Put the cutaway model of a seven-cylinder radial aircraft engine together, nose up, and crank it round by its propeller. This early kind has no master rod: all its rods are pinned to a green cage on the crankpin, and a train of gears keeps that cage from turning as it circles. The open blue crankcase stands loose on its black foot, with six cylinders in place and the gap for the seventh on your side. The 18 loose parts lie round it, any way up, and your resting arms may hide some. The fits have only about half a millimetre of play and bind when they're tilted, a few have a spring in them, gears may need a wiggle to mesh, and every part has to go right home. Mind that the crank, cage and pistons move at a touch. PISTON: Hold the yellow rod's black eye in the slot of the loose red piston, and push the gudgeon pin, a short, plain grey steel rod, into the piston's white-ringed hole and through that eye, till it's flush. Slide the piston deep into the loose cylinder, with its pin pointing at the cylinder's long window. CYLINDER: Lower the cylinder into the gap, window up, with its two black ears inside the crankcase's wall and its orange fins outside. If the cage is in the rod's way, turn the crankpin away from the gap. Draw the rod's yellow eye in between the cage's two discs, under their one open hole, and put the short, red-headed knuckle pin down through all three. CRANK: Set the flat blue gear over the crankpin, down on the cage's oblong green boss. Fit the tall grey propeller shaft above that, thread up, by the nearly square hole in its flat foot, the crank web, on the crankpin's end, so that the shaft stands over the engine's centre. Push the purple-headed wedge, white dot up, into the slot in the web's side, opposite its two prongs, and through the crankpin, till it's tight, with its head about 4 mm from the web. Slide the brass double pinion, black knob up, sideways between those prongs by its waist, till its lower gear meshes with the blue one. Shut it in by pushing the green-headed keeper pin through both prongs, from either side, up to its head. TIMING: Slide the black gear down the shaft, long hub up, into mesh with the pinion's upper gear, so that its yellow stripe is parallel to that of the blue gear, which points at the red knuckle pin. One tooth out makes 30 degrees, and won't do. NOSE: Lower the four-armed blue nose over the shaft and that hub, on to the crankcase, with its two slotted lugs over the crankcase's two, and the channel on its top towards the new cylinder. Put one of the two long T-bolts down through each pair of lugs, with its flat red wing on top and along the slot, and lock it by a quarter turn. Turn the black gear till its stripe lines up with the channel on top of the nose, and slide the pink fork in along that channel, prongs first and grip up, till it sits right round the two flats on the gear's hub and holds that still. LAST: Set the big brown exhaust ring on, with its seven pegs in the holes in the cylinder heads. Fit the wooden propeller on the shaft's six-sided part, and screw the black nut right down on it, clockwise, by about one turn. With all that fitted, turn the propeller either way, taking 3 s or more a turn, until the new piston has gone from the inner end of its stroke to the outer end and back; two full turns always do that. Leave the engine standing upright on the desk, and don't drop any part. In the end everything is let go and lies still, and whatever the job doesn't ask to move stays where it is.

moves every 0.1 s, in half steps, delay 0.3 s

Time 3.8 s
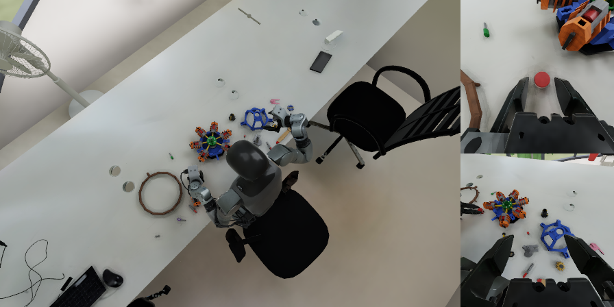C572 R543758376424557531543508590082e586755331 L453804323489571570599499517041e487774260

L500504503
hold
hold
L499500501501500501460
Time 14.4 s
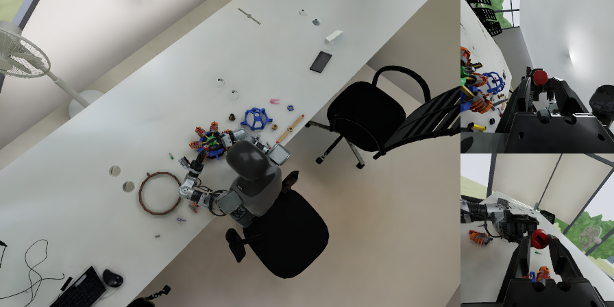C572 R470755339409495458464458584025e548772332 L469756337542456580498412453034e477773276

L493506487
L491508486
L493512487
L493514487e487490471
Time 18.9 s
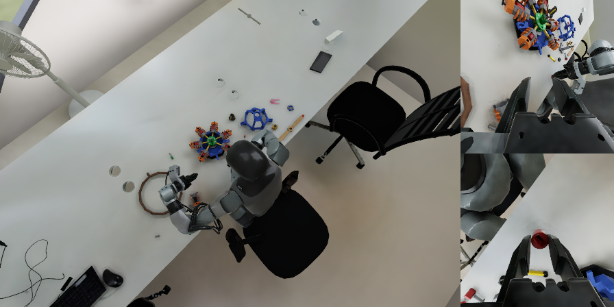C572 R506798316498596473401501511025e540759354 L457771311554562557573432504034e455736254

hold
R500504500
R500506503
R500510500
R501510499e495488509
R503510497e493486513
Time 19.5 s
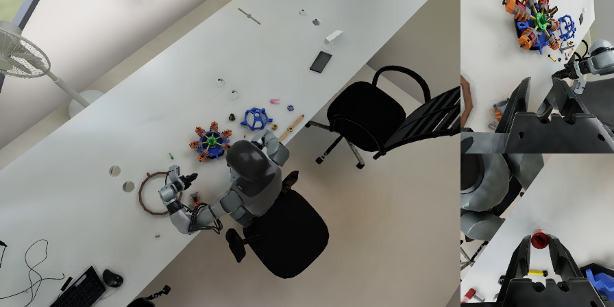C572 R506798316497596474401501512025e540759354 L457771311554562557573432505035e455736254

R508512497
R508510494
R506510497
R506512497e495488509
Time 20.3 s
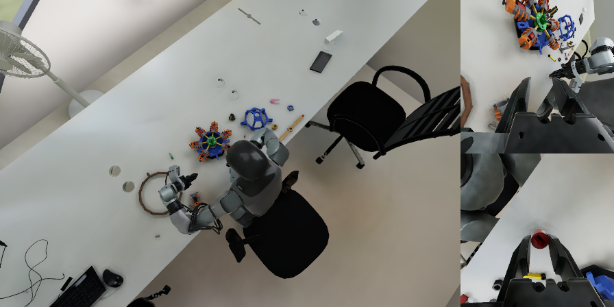C572 R505801317496597474401499511025e539757356 L457771311554562557573432505035e455736254

R504510498
R506512497
R506512497
R507512498e499494504
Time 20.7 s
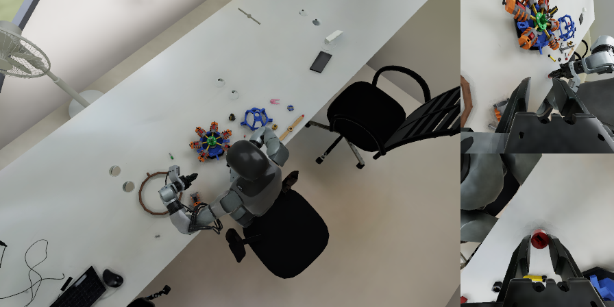C572 R505803317496597474401499512025e538757357 L457771311554562557573432505035e455736254

R506510497e497492506
R508510497
R506510497
R504510498
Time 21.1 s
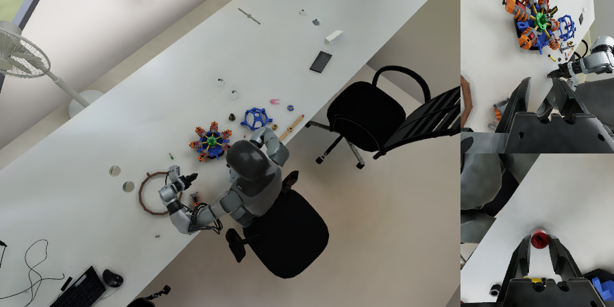C572 R505804317496596474401499511025e539757357 L457771311554562557573432505035e455736254

R503510497
R504508496
R500500500500500500490
hold
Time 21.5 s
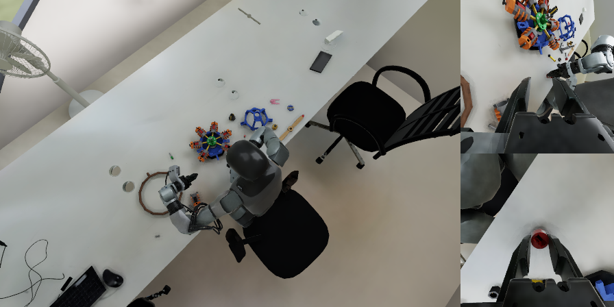C572 R505805317496597474401499511025e538756357 L457771311554562557573432505035e455736254

R500498500
hold
R503498497499500499514
R503498497499498499507
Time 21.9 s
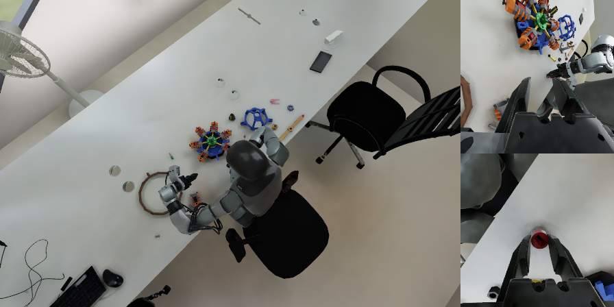C572 R505805317496597474401499511025e538756357 L457771311554562557573432505035e455736254

R503498497499498499513
R501498496500498500506
hold
hold
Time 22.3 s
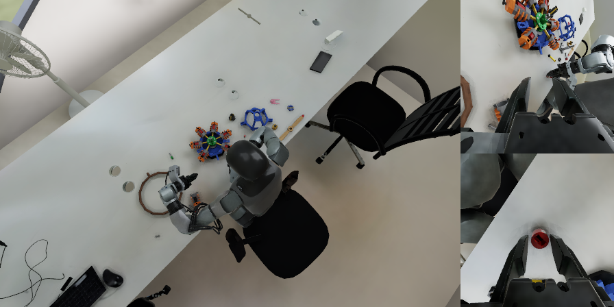C572 R505805317496597475401499512035e538756357 L457771311554562557573432505035e455736254

hold
hold
R502486504
R502470510
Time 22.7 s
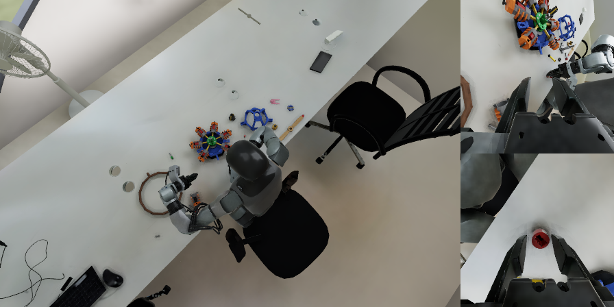C572 R505805317496597475401499511038e538755357 L457771311554562557573432505035e455736254

R502458510
R500456511
R500470506
R499486504
R500496503
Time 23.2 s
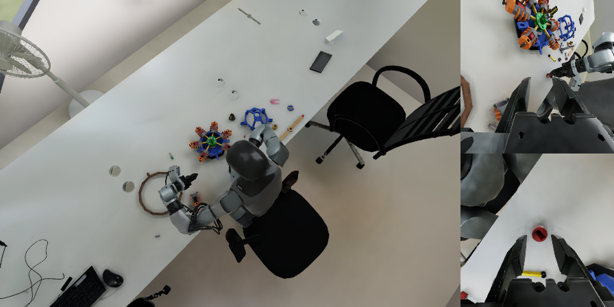C572 R506799318496597475401499510038e537754359 L457771311554562557573432505035e455736254

R499498504
hold
hold
hold
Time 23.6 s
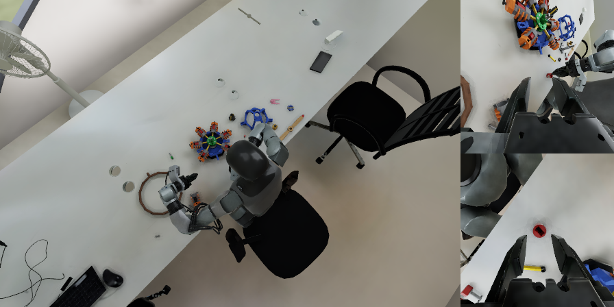C572 R506797318497597474401499510038e537752359 L457771311554562557573432505035e455736254

hold
R503502508503488503500
R507502515509474505500
R512502520512462508500
R512502517513456510500
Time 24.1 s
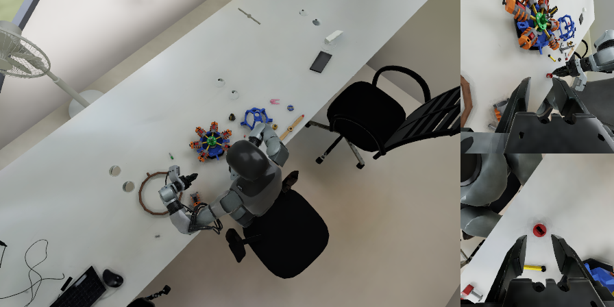C572 R506797319497597474400499510038e538751360 L457771311554562557573432505035e455736254

R512502520514454511500
R512502520514452511500
R515502519514450511500
R516502521514448511500e509460517
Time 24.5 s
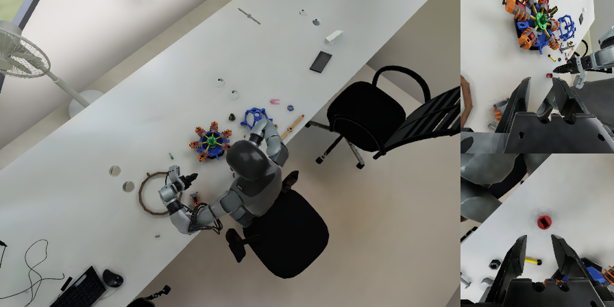C572 R508798324497598482401495487038e539747363 L457771311554562557573432505035e455736254

R516502521516448512500e510460515
R518504522517448511500
R514504511510462507488
R510504504506476503488
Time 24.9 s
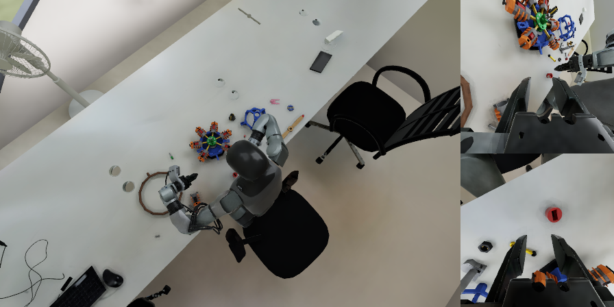C572 R510797329494599491409490459038e541741366 L457771311554562557573432505035e455736254

R509504503503480503487
R507502510507476504493
R512502522513460510500
R516504526517446511500e528478505
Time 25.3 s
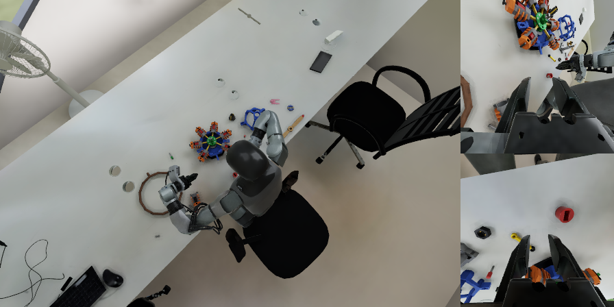C572 R511798330492599494419490443025e543736368 L457771311554562557573432505035e455736254

R521504531519440512500e534478505
R519504526519438512500
R518506528517444511500
R516506524516450510500
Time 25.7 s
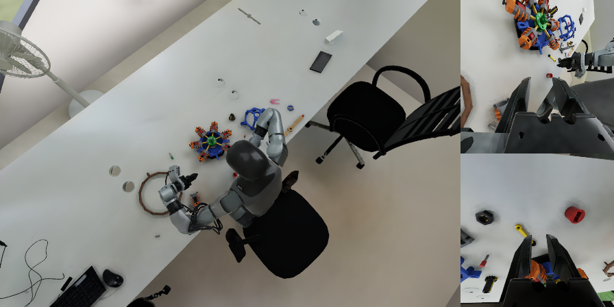C572 R513798335486599500437491423022e546732369 L457771311554562557573432505035e455736254

R518506522516454507500
R518506522516458507500
R514504514510472504500
R510504504504486501500
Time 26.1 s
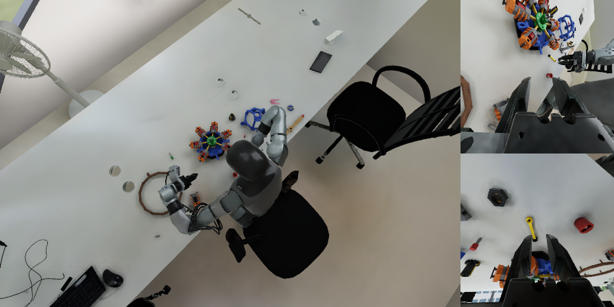C572 R515798340477597504464496407022e550728369 L457771311554562557573432505035e455736254

R506504497
R506504500
R506504500
R506504500
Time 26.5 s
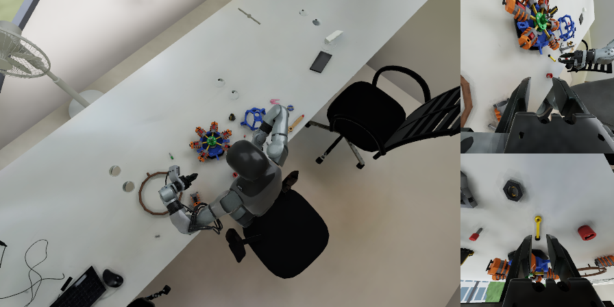C572 R516798342474596506475499403022e552727369 L457771311554562557573432505035e455736254

R504502501
hold
hold
hold
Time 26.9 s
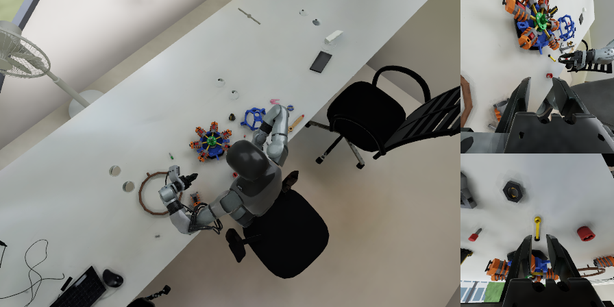C572 R516798341475597505476499403022e552727369 L457771311554562557573432505035e455736254

hold
R499504501
R499506501
R496508502
R496510499
R497510497
R497510497
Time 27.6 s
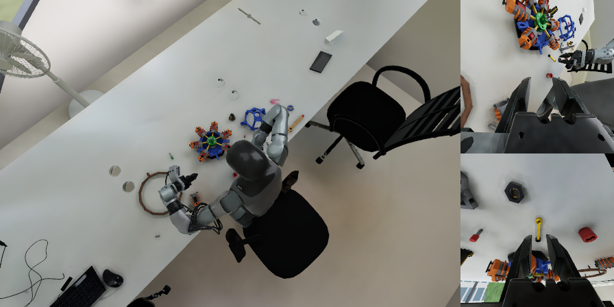C572 R516799342475597506476500403022e552727369 L457771311554562557573432505035e455736254

R497508500
R496508499
R496510499
R496510499
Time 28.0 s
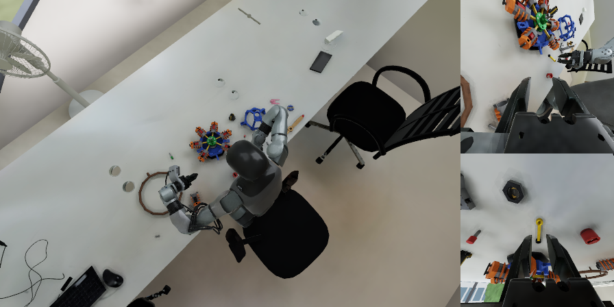C572 R516800342475597506476500403022e551728369 L457771311554562557573432505035e455736254

R496510499
R496508499499502501500
R497508497
R496508499
